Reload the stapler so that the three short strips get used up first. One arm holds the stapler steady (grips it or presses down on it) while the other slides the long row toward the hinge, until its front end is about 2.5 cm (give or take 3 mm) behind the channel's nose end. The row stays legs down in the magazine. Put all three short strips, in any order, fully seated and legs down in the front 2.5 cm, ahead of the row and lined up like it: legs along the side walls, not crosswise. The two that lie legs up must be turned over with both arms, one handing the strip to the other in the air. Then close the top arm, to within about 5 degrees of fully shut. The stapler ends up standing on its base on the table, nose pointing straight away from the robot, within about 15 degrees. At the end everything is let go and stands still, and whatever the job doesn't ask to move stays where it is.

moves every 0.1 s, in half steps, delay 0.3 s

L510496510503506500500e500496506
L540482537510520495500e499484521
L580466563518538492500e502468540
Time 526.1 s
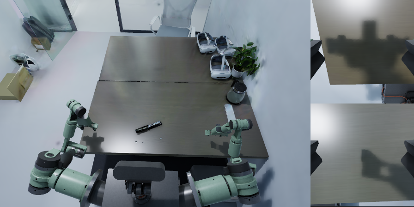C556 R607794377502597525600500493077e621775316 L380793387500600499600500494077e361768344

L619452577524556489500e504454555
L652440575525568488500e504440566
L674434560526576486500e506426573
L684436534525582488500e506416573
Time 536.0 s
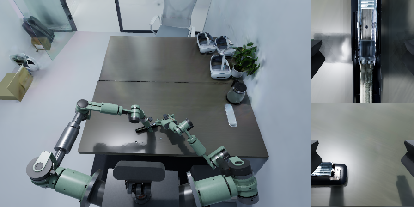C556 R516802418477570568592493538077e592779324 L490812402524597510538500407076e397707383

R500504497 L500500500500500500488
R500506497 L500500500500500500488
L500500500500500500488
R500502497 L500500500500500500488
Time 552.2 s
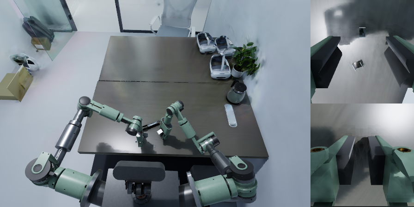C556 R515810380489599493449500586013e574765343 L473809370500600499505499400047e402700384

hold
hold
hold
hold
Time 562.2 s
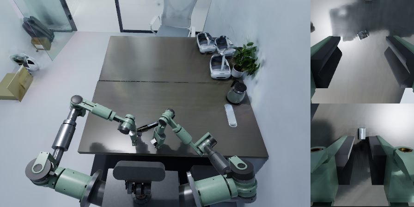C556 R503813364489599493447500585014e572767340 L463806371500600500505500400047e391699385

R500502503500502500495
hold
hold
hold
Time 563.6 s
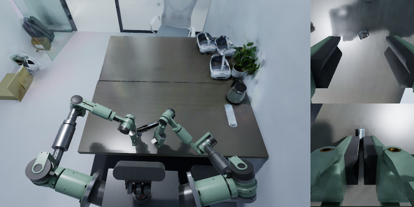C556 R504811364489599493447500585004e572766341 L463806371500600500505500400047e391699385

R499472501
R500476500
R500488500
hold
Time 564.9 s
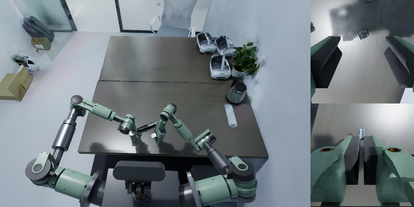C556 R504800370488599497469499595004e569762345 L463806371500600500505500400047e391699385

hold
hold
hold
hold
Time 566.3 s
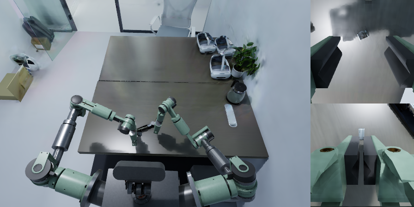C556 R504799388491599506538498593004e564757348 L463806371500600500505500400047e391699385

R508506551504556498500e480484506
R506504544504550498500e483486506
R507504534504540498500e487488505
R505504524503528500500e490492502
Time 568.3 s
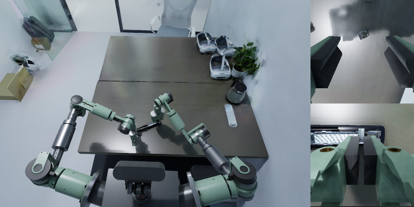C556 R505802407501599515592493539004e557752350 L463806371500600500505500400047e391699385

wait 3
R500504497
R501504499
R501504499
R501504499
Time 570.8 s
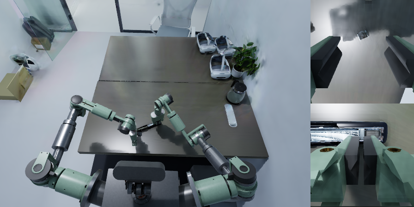C556 R506804406501599515591493540004e557753349 L463806371500600500505500400047e391699385

hold
R500502500
R500502500
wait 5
R501496499
hold
hold
hold
hold
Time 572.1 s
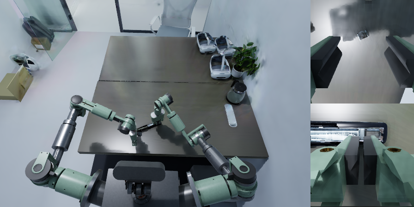C556 R506804407501599516591493540004e558753349 L463806371500600500505500400047e391699385

R500502500
R501504499
hold
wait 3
R500500500500500500519
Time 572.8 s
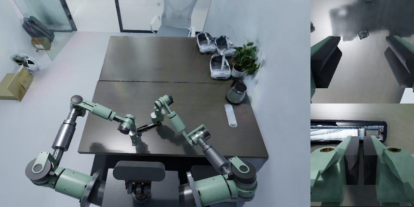C556 R506804406501599515591493540004e558754349 L463806371500600500505500400047e391699385

R500500500500500500519
R500500500500500500514
hold
hold
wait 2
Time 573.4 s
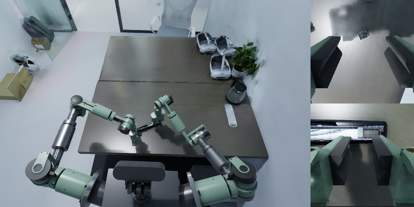C556 R506804406501599515591493540021e558754349 L463806371500600500505500400047e391699385

R500488500
R500476500
R499476501
R499488501
hold
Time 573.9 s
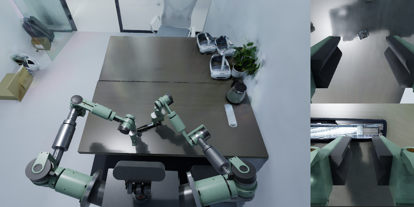C556 R506804406502599515591492540021e558753349 L463806371500600500505500400047e391699385

hold
hold
R503500506507498504505
R506500511514498508505
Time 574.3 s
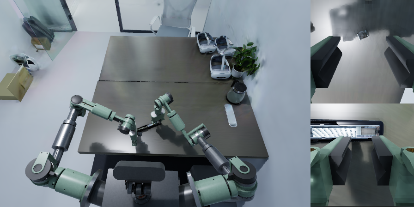C556 R506801406502599515591492540021e558753350 L463806371500600500505500400047e391699385

R507502507510500504500
R506502505509500502509
R505500510512500505508
R506500511513500507506
R507502510512500505500
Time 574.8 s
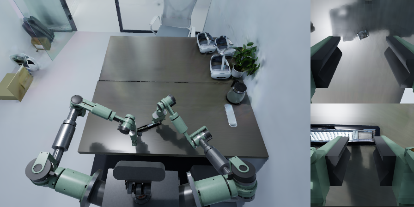C556 R507801408497597523591493541026e561756348 L463806371500600500505500400047e391699385

R506502505507500504500
R504502504506498503508
R503502506509498502508
R503500506509500502506
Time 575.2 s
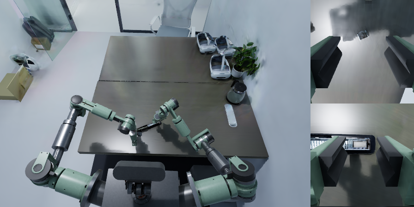C556 R508800410493595531591493540032e565761345 L463806371500600500505500400047e391699385

R504500504506500503500
R503500506506500503500
R503502506506500503500
R504500504506500503500e520506499
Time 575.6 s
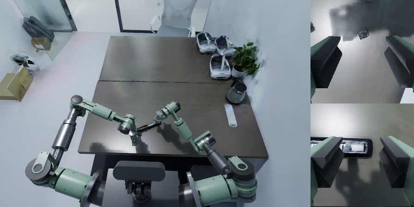C556 R509800411491593537591493541038e568764343 L463806371500600500505500400047e391699385

R504500504506500503500e521504501
hold
R501502501501500501506
R502500504504500501506
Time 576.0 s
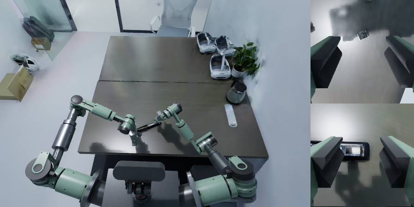C556 R509800412489591541591493540038e571765342 L463806371500600500505500400047e391699385

R503500506506500503500
R502500504506500503500
R504500504506500503500
R504500504506500503500
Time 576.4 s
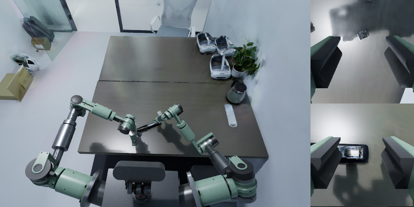C556 R509800413488589543591493540043e573766341 L463806371500600500505500400047e391699385

R503502503504500501500
hold
hold
hold
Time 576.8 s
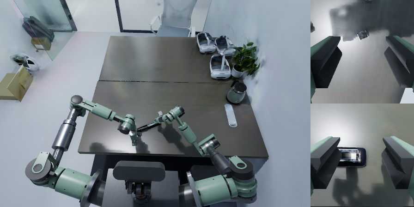C556 R510800414486587547591493540043e575768340 L463806371500600500505500400047e391699385

hold
R501502501
R501504501
R501504501
R500504500
R500504500
R503506500
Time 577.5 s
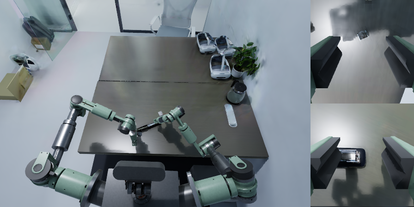C556 R510801414486587547591493540043e576768339 L463806371500600500505500400047e391699385

R503506500
R503506500
R501504501
R500504500
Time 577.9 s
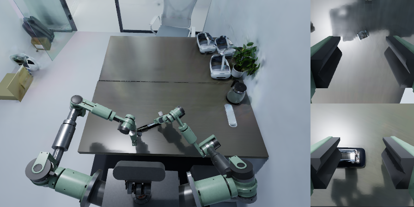C556 R510801414486587547591493540043e576769339 L463806371500600500505500400047e391699385

hold
hold
hold
hold
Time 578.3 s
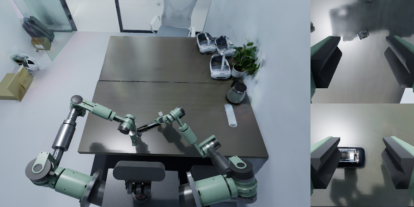C556 R511802414486587547591493540043e577769338 L463806371500600500505500400047e391699385

R500504500
R500506500
R501506499
R503506500
R501504501
R500504500
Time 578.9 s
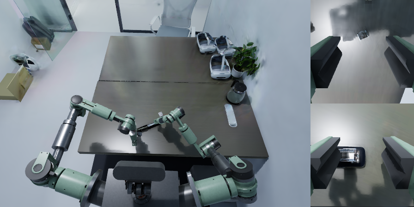C556 R511803414486587547591493540043e577769338 L463806371500600500505500400047e391699385

R500504500
R500504500
R500504500
R501506501
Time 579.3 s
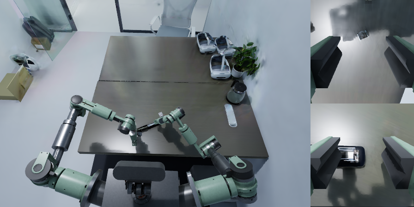C556 R511804414486587547591493540043e577770338 L463806371500600500505500400047e391699385

R500506500
R500504500
R500506500
R500506500
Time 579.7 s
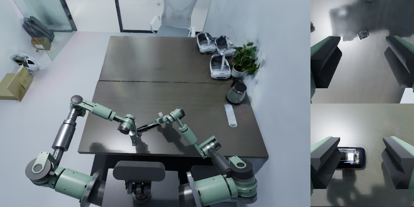C556 R510805414486587548591493540043e577770337 L463806371500600500505500400047e391699385

R501504499
hold
hold
hold
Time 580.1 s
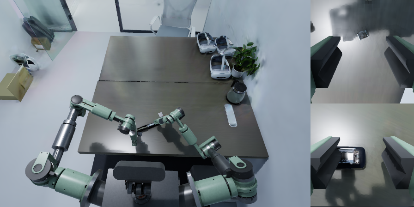C556 R510805415486587548591493540043e577770337 L463806371500600500505500400047e391699385

hold
R500490500
R500478500
R497472500
R497476500
R499488501
hold
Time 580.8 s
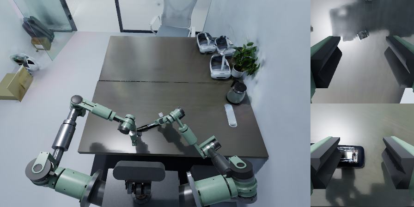C556 R511804414487587547591492540043e577770338 L463806371500600500505500400047e391699385

hold
hold
R497500500497500500500e493494507
R490504496486502495500e471476525
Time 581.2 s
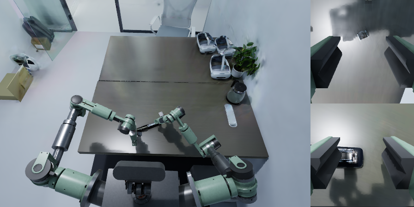C556 R511802414487587547591492540043e576768339 L463806371500600500505500400047e391699385

R481504491473504488500e445450545
R474494478464502486500e428434554
R473482467464502486500e428428548
R476478464468500487500e438436538
R483482474480500489500e460454523
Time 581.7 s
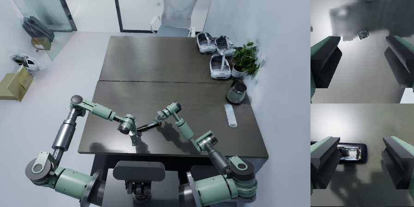C556 R510803412493594534592492539043e570762345 L463806371500600500505500400047e391699385

R491490489493500496500e483482509
R497496500
hold
hold
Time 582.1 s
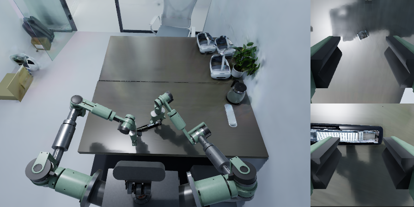C556 R505799407501599516591493540043e559751352 L463806371500600500505500400047e391699385

hold
R507504495492508503500e507496507
R524508486474528511500e524482525
R537502477454550517500e541468541
R539482476444558522500e551458548
R527462479448552520500e548460542
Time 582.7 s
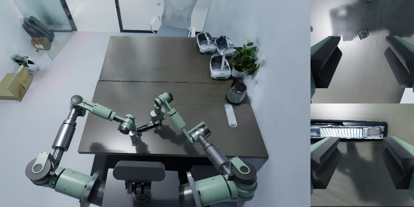C556 R507801404498600506595500532043e561748354 L463806371500600500505500400047e391699385

R515466490465536514500e532472527
R507484498489514506500e515490511
R503496500
hold
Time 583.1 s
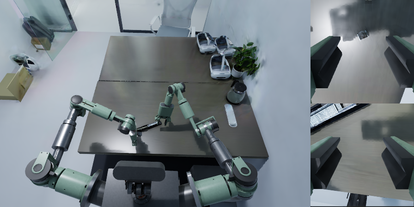C556 R513796401483596477598516494043e568742361 L463806371500600500505500400047e391699385

hold
hold
R497502497499502501500e500500500
R494506492495508506500e507508495
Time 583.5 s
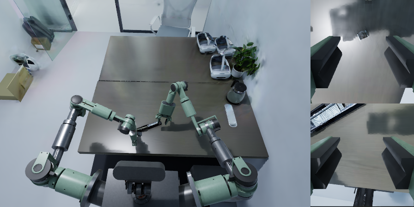C556 R513794401480595475598518490043e570741362 L463806371500600500505500400047e391699385

R491512483489516509500e517520491
R486516476484524515500e525532485
R486518474480532519500e536542476
R487518469474538519500e541550470
R489514465470542521500e548554463
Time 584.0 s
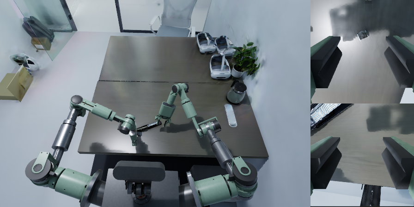C556 R511796397473592471596522480043e572744361 L463806371500600500505500400047e391699385

R493506469465548523500e555558455
R502500469460550526500e559560448
R510492474457550526500e561558442
R520484481454552523500e563554438
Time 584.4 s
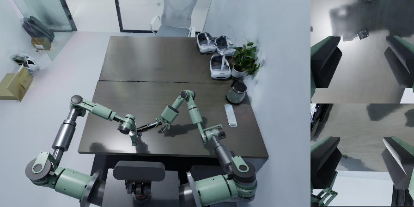C556 R508799390446576465577527442043e583756352 L463806371500600500505500400047e391699385

R529478486451552523500e562550432
R541474489449548523500e562546430
R552472491450546522500e561540428
R558466496453542522500e559534427
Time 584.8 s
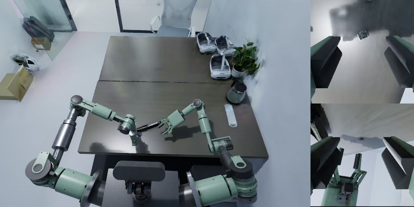C556 R510796386423555468547515413043e594767341 L463806371500600500505500400047e391699385

R562464498453538522500e554526430
R564466499457534520500e550520434
R561468499461528518500e544516440
R557472498467522515500e538510450
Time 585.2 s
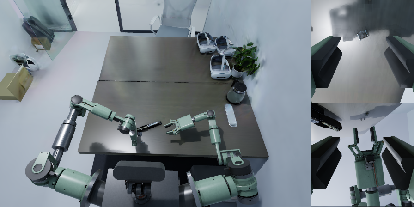C556 R521788386407531481515483403043e607775326 L463806371500600500505500400047e391699385

R548476498474518514500e531506458
R537484499482512511500e521504468
R520492499490506505500e512502484
R507496501e504500493
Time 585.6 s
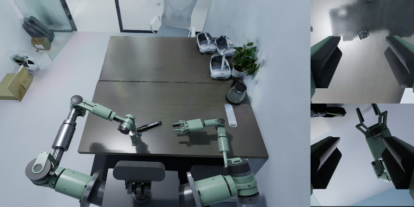C556 R533781386401514494499457410043e616778315 L463806371500600500505500400047e391699385

hold
hold
hold
hold
